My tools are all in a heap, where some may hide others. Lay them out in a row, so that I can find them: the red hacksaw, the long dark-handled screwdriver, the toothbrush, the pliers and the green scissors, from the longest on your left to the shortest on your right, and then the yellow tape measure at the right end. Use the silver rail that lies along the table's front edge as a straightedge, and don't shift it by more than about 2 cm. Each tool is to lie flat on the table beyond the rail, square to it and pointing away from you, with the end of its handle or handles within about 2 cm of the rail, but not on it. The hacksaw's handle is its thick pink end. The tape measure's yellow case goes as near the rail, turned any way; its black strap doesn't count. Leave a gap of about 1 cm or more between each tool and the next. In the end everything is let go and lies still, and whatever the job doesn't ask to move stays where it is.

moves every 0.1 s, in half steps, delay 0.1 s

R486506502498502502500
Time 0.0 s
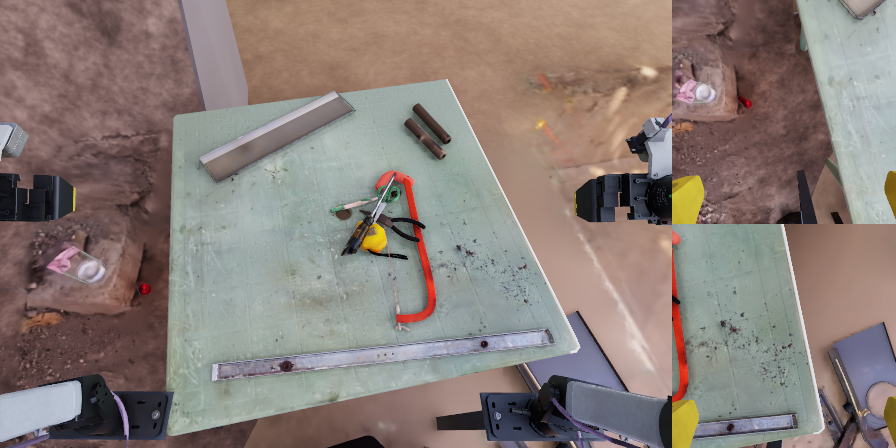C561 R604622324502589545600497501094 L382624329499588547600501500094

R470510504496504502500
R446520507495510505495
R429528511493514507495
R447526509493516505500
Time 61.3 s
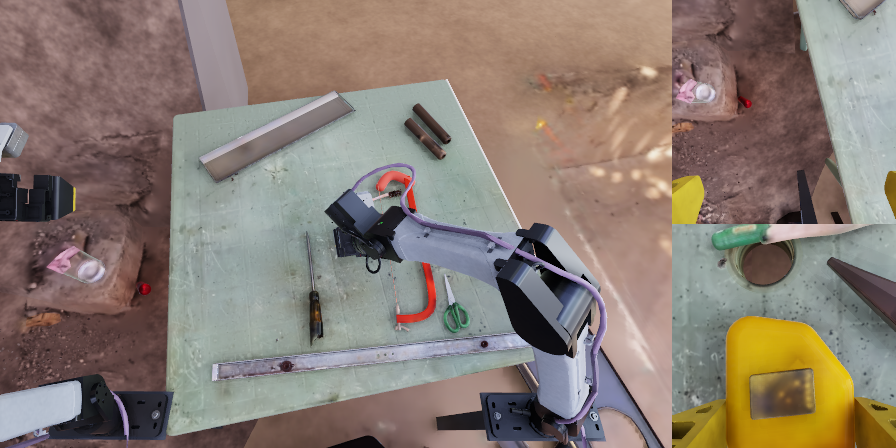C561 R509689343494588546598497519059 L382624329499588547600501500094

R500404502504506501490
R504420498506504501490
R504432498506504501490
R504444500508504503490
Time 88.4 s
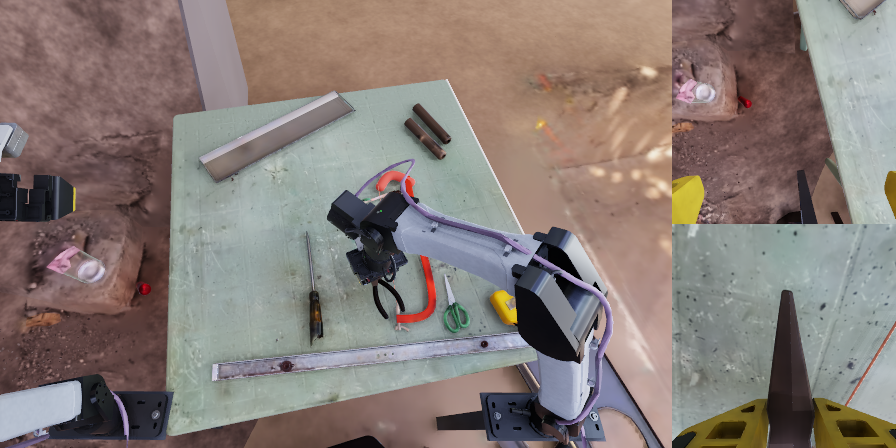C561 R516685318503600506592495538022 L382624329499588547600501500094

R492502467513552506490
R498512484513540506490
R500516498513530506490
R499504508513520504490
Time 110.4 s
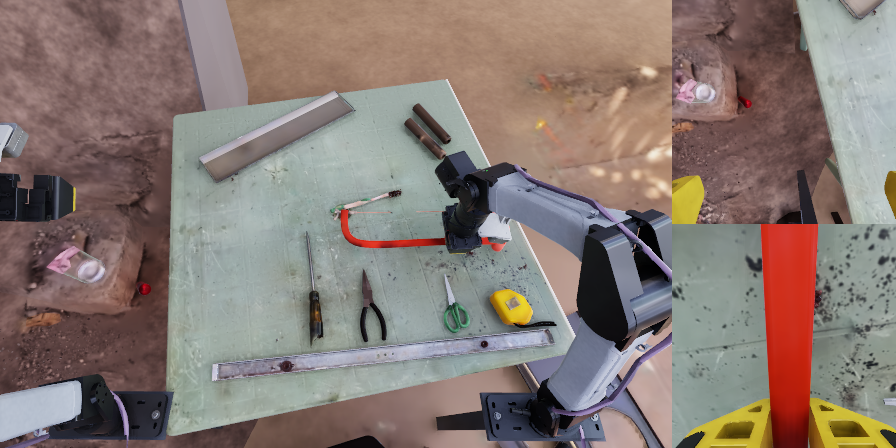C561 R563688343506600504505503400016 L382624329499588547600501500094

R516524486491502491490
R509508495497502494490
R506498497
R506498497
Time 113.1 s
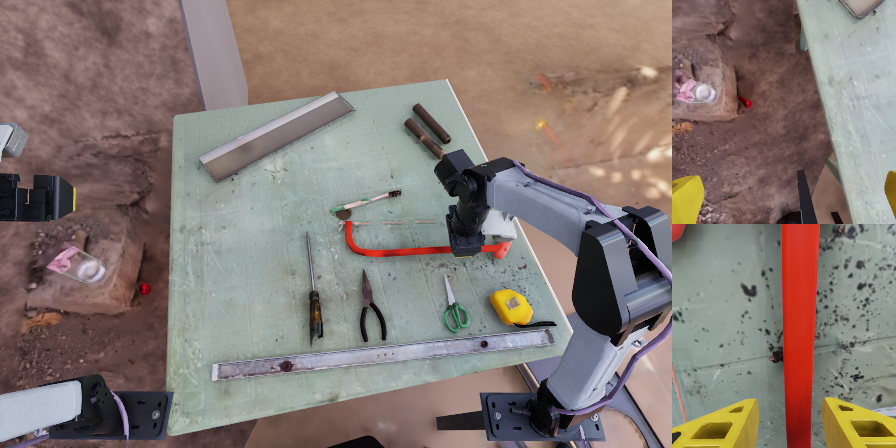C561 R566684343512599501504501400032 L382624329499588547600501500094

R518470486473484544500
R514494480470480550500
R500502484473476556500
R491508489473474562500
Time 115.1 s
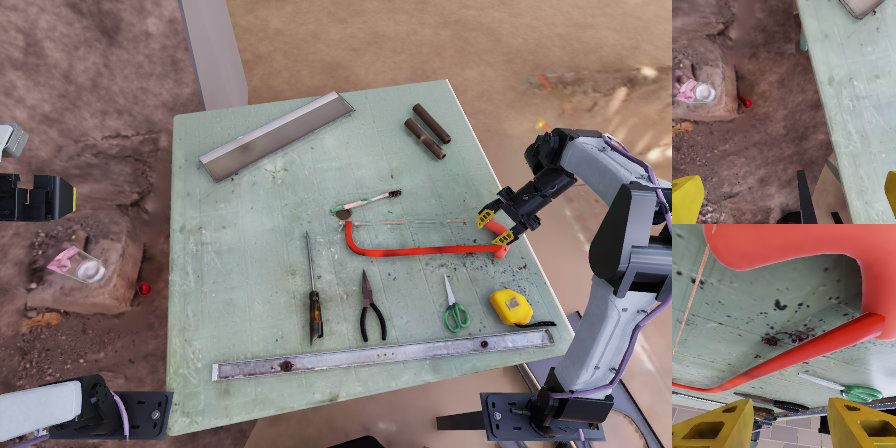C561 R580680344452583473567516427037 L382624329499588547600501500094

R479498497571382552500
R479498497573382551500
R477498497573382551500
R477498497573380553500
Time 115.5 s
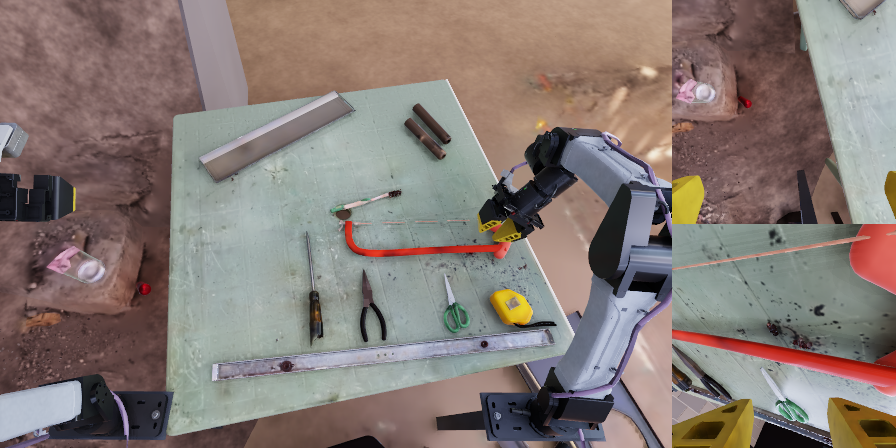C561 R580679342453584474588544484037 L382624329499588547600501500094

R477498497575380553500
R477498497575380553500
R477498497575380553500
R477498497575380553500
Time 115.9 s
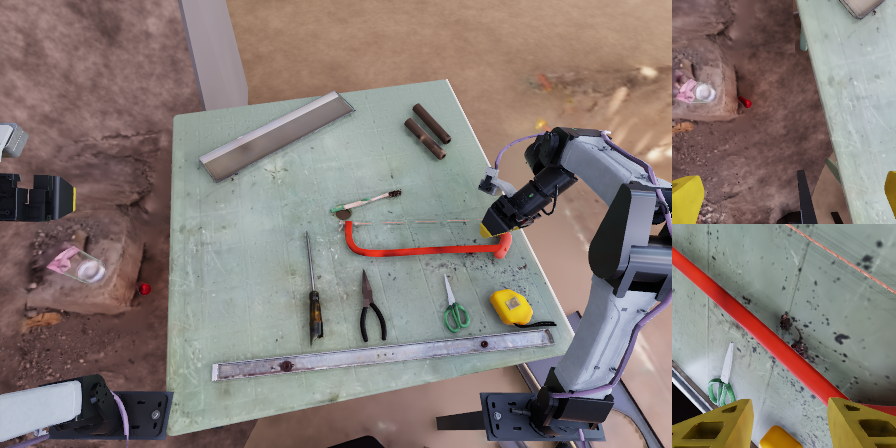C561 R582680341453585476569552551037 L382624329499588547600501500094

R477498497573382553500
R477498497573382551500
R477498497552414542500
R477498497530446532500
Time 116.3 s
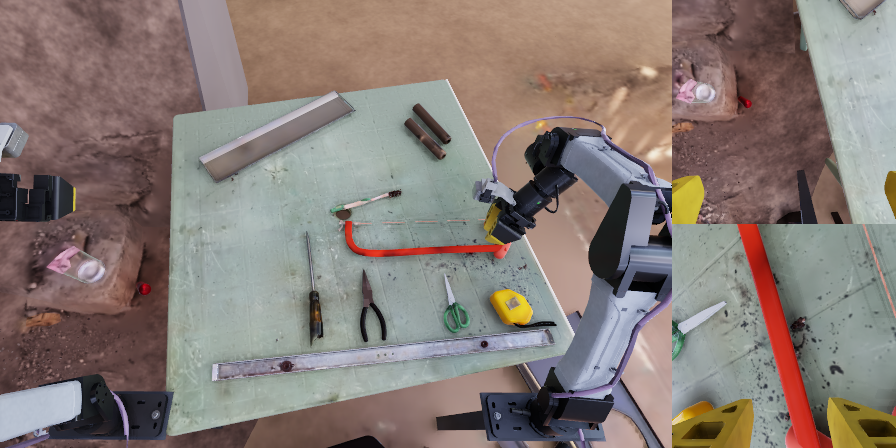C561 R583681341452585478519534592037 L382624329499588547600501500094

R477498497513474525500
R477498497504486520500
R477498497500494518500
R477498497498498516500
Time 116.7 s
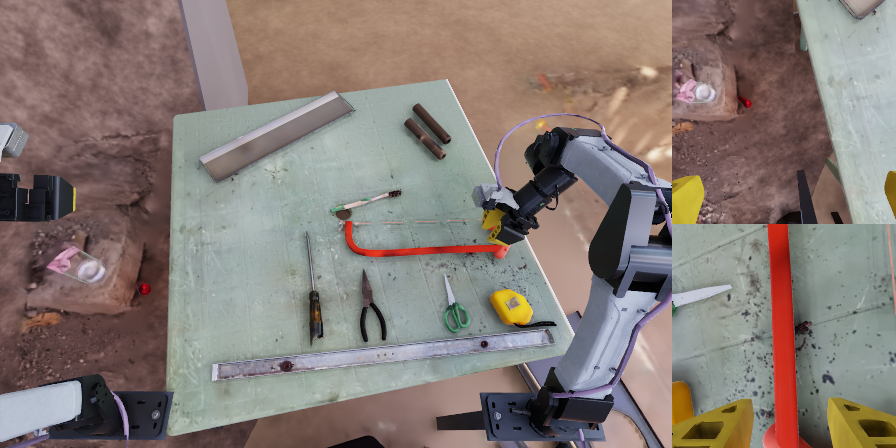C561 R583681341451585479501525597037 L382624329499588547600501500094

R477498497496500517500
R477498497496500517500
R477498497496500517500
R477498497496500517500
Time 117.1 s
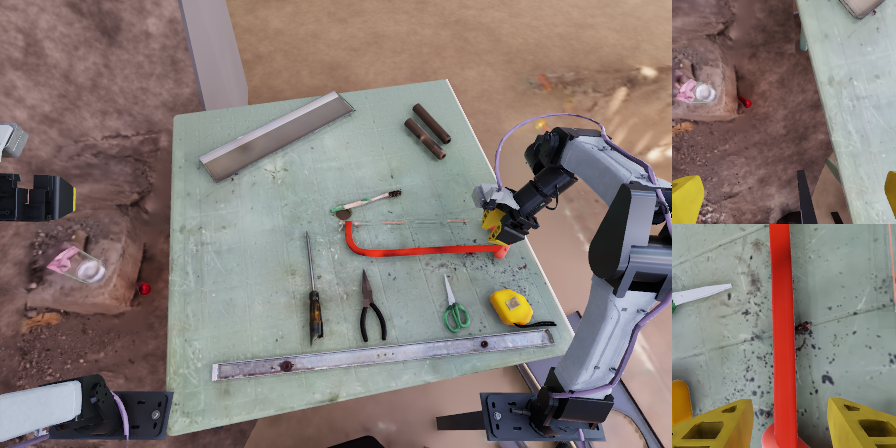C561 R583681341451585479500524597037 L382624329499588547600501500094

R477498497496500517500
R477498497494500517500
R477498497494500517500
R477498497494502517500
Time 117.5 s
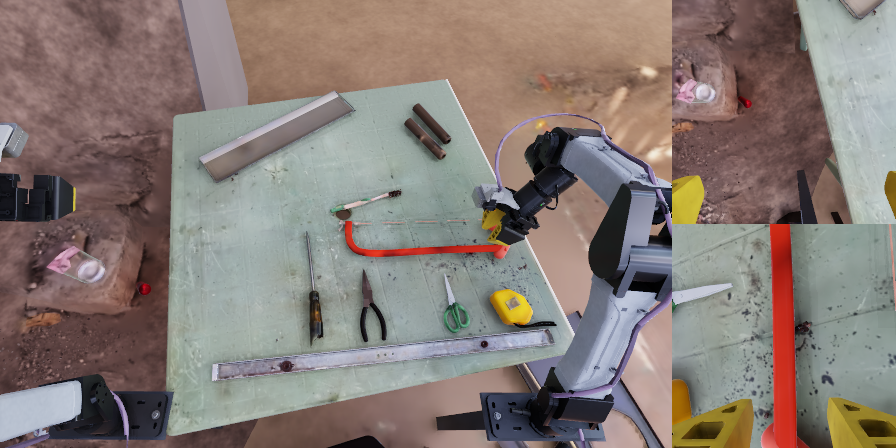C561 R583681341451585479499524597037 L382624329499588547600501500094

R477498495494502517500
R477498495494502517500
R477498495494502517500
R477498495494502517500
R477498495494502517500
R477498495494502515500
R481498494494502513500
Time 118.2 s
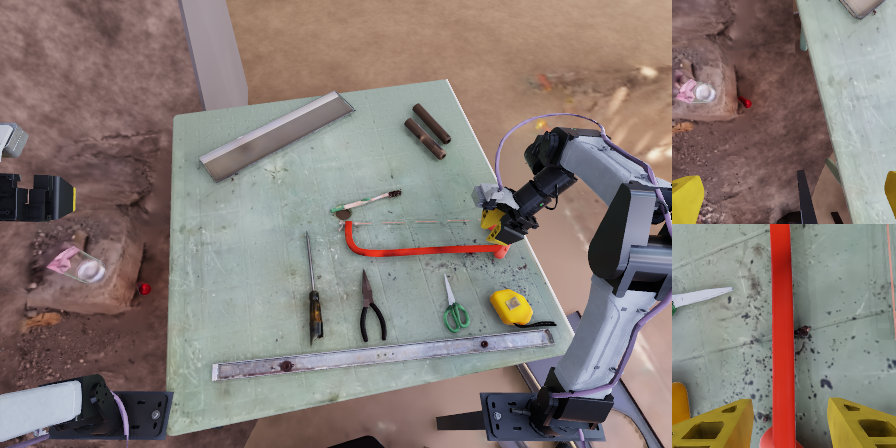C561 R583681341449584479499524597037 L382624329499588547600501500094

R487496496495502509500
R490496497497500506500
R492496497497500506500
R492496497
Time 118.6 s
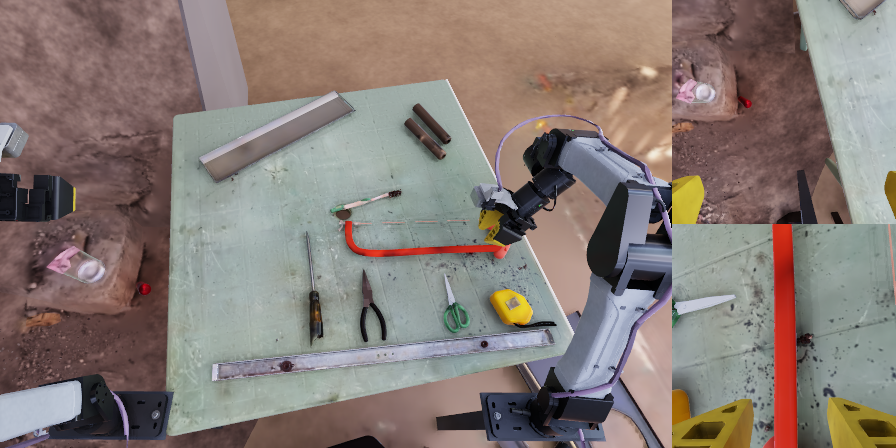C561 R582681341447582478498525597037 L382624329499588547600501500094

R494496499
R492494499
R492494499
R482500498
R471506496
R457522491
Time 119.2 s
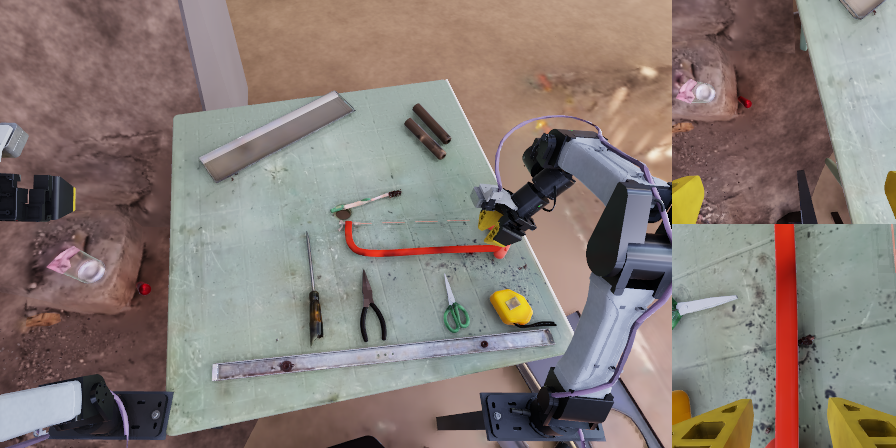C561 R581681341447582477498526597037 L382624329499588547600501500094

R446534489
R453528494
R462524501506504503500
R470520506506506503500
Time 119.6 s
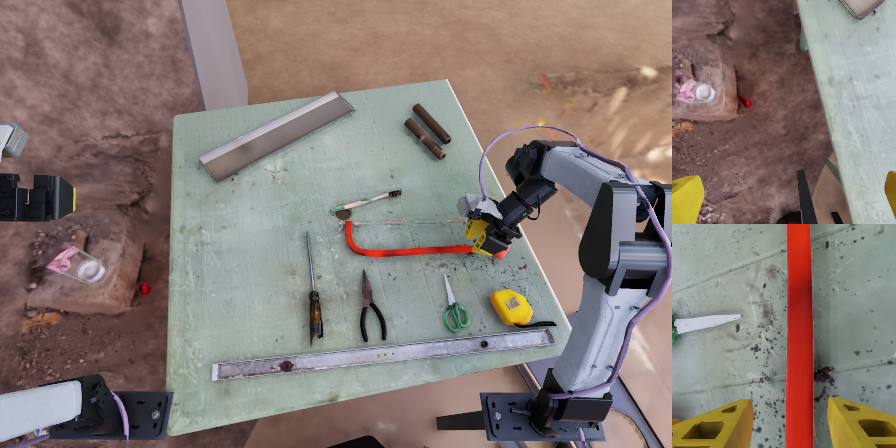C561 R575687338447580473496529596037 L382624329499588547600501500094

R472520503506506503500
R477508507506504503500
R477506507506504503500
R478504505506504503500
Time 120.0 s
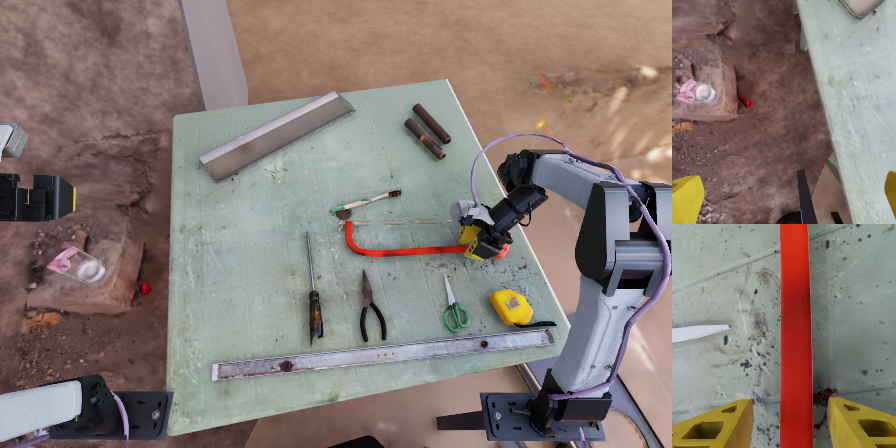C561 R573691337447581474497528596037 L382624329499588547600501500094

R478506501504504503500
R480502502504502503500
R480500504506502503500
R480502504504504503500
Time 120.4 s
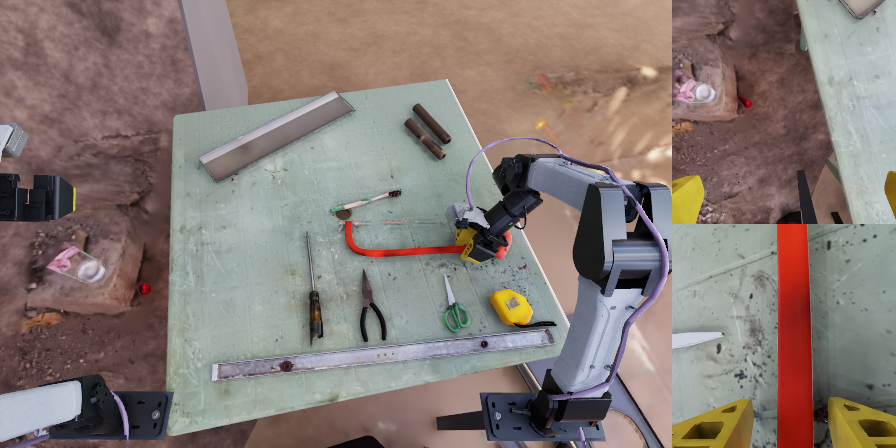C561 R571693336447581475497528596037 L382624329499588547600501500094

R480504501504504503500
R482502502
R486502502
R490502503
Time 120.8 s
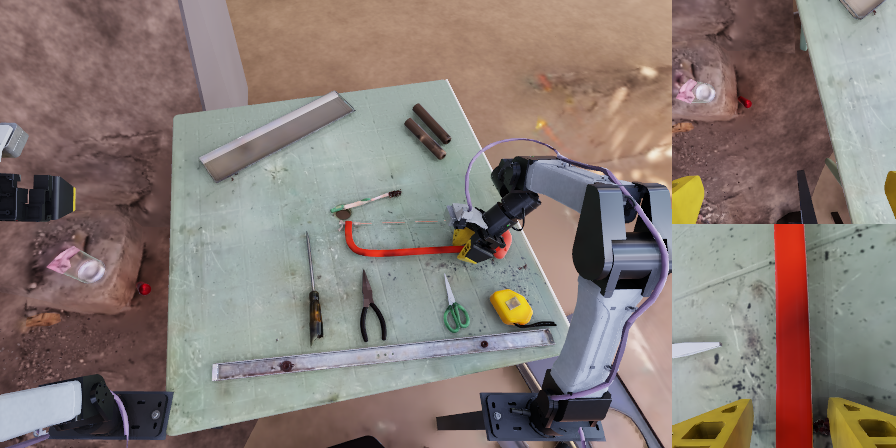C561 R570693336445580475498528596037 L382624329499588547600501500094

R492502503
R492502503
R492502503
R492502503
R494502503
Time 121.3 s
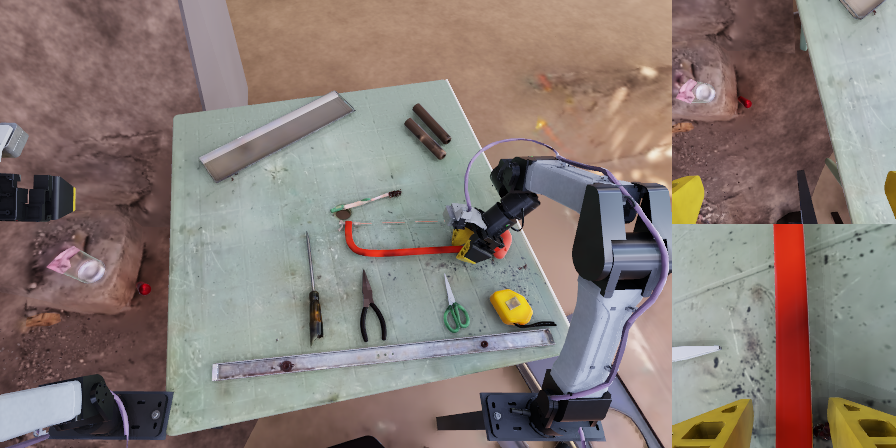C561 R569693336445580476498527596037 L382624329499588547600501500094

R496502502
hold
hold
hold
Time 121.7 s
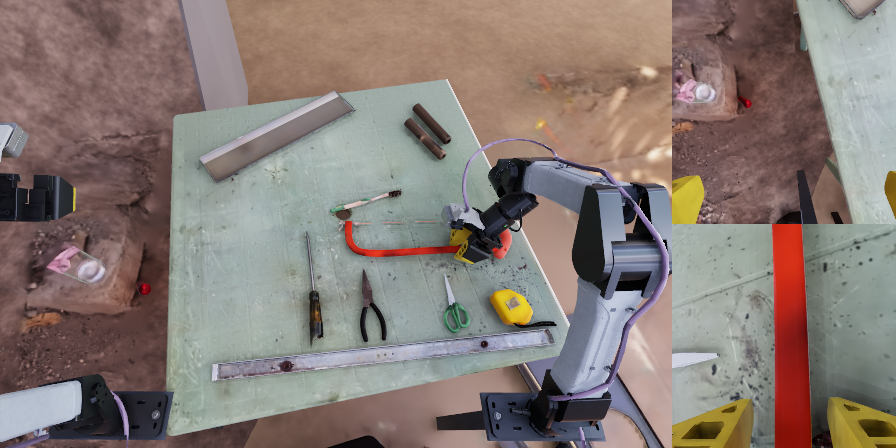C561 R568693336445580477498526596037 L382624329499588547600501500094

R502502502502500500462
R502502502502500500462
R502498500500500500484
R502498502500500500485
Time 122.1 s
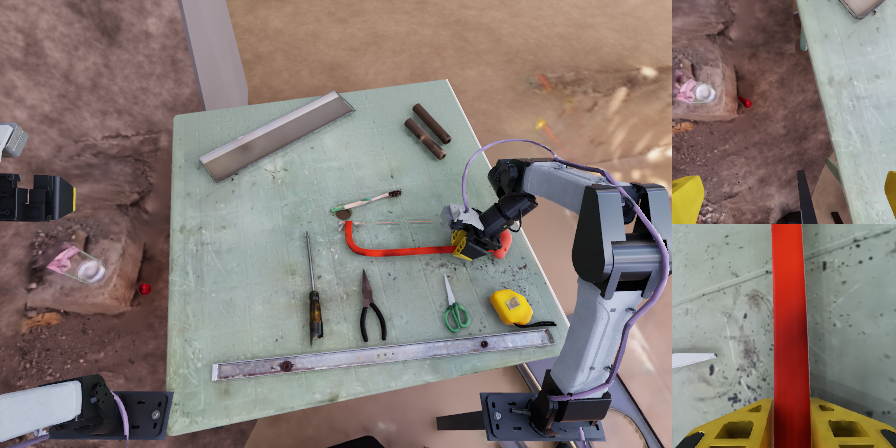C561 R568694336445580477498526597016 L382624329499588547600501500094

R502498502500500500484
R502486502
R502474502
R502450502
R502426502
R502406502
R500390500
R498402498
R495422495
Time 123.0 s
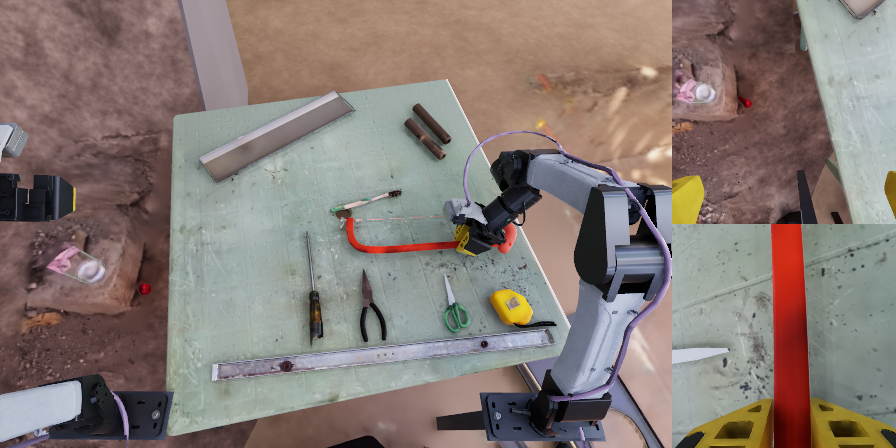C561 R569688337447582477498526597016 L382624329499588547600501500094

R495444493499500506490
R495452495499502506490
R496454497501502506490
R496454499501502506490
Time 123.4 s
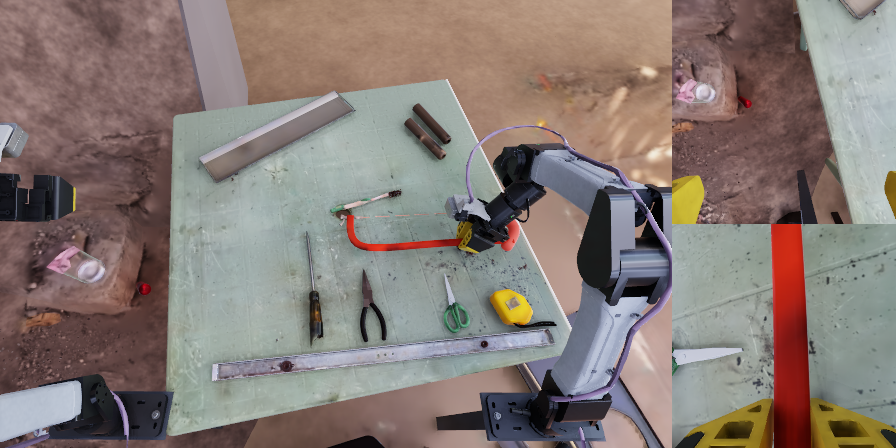C561 R569685337448582477498526596016 L382624329499588547600501500094

R496454499501502506490
R496454499501502506490
R496454499501500506490
R494454499501500508490
R494456501501502508490
R494460499503500508490
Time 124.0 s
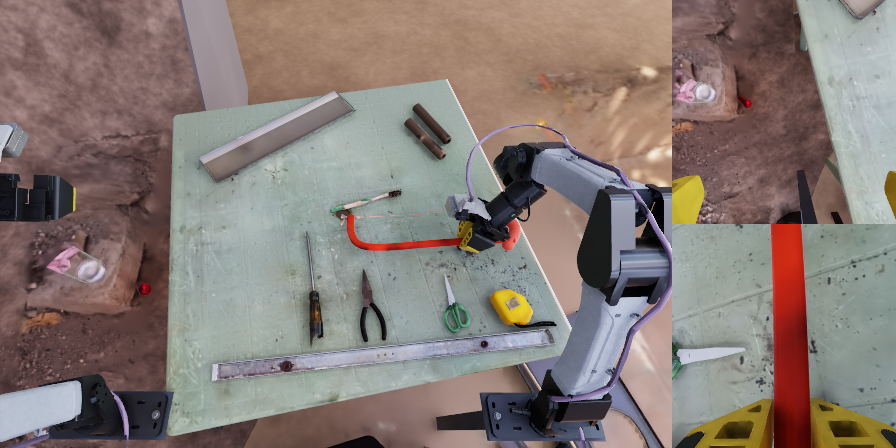C561 R569684337448582476498527596016 L382624329499588547600501500094

R494462501503500508490
R494462501503502508490
R494462501503502508490
R494462501503500508490
R494462501503500508490
R494462501503500508490
R494462501503500508490
R494462501503502508490
R494466501503500508490
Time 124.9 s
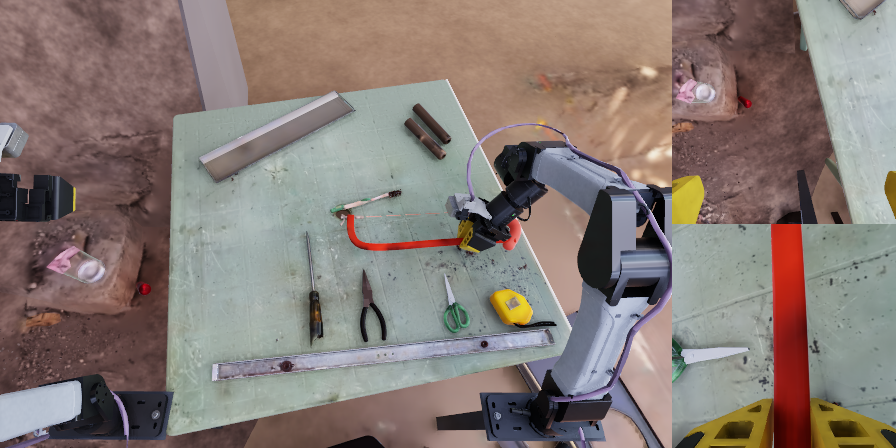C561 R569683337448582476498527596016 L382624329499588547600501500094

R494476501503502506490
R496486500501502506490
R496490500501502506490
R496490500499502506490
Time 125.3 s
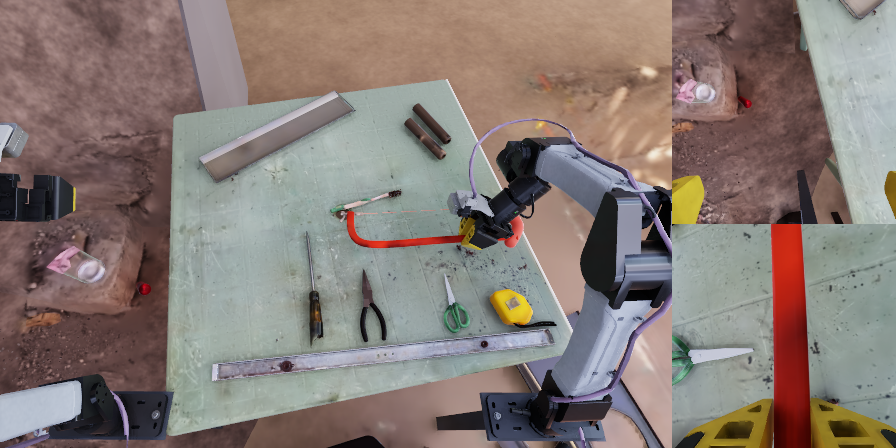C561 R569681337448582477498526597016 L382624329499588547600501500094

R482490498499506506490
R467490496499512506490
R438490492501522506490
R414492487501532506490
R429494495501528506490
R426494505503532508490
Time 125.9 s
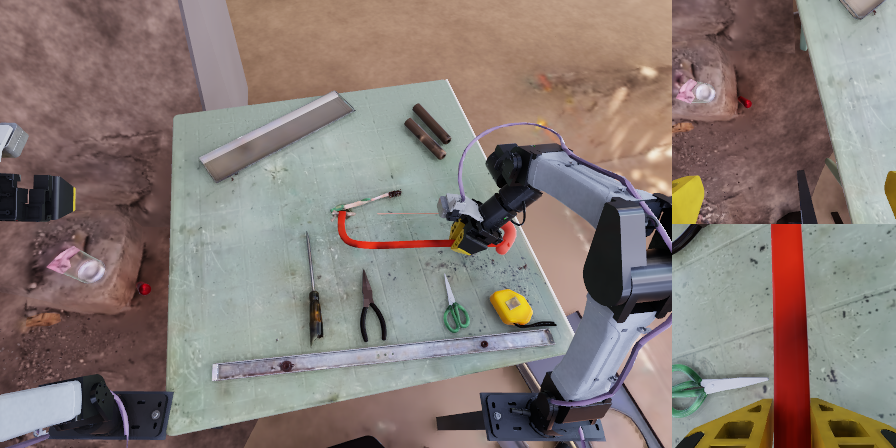C561 R561679332447582479505527596016 L382624329499588547600501500094

R423498514505538507490
R418502508503542508490
R406498508505542507490
R399494513507544509490
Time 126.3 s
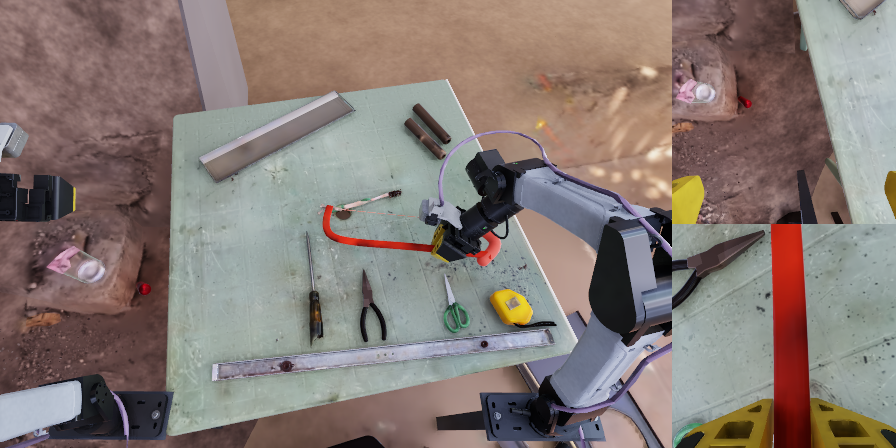C561 R550679329446583486519528594016 L382624329499588547600501500094

R404494520507546509490
R404494524509548509490
R405494530511550507490
R409494532513548504490
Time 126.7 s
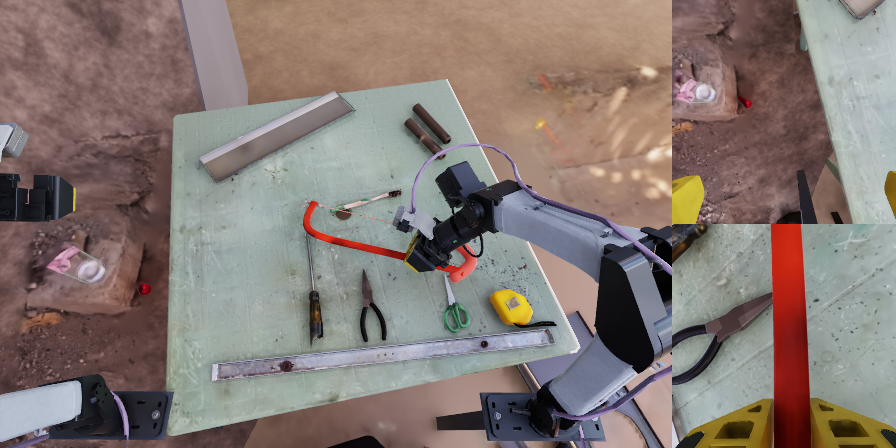C561 R535679324444582493534531589016 L382624329499588547600501500094

R405490534515550506490
R404488536517550506490
R406486538517550508490
R402482538519552510490
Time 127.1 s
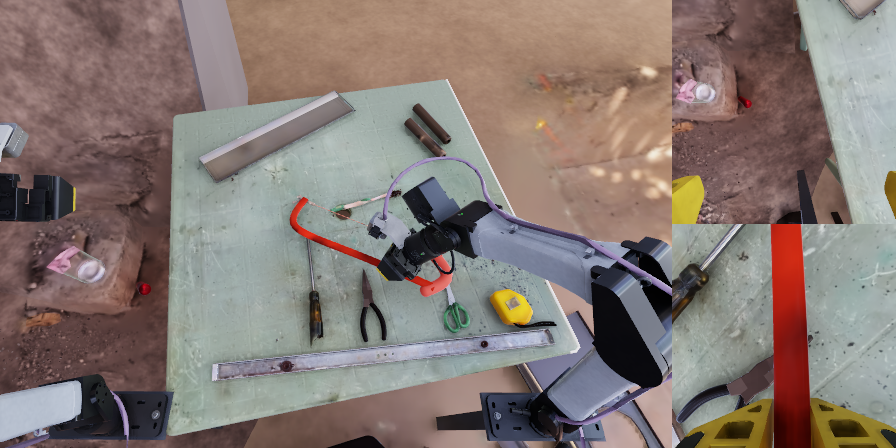C561 R521681320447584502550530581016 L382624329499588547600501500094

R400482541519552510490
R401482543519552510490
R397482545520552512490
R390482552520554514490
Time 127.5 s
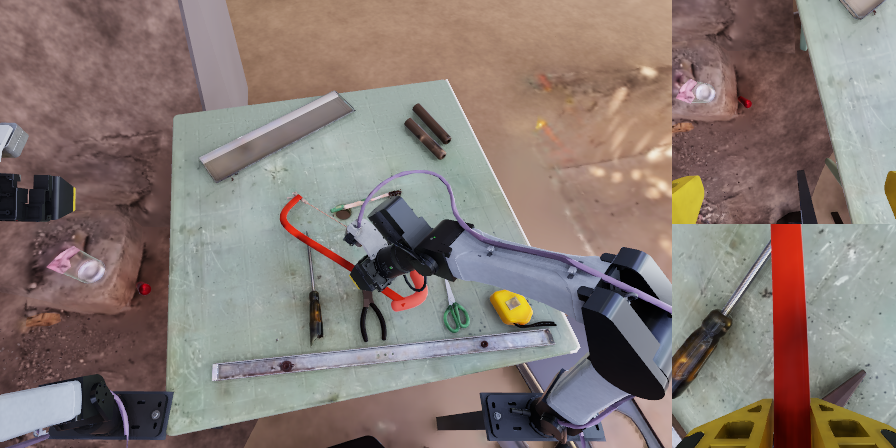C561 R508680316450586512564527571016 L382624329499588547600501500094

R390482554522554513490
R387480550522554513490
R387478546522554515490
R391478546520552516490
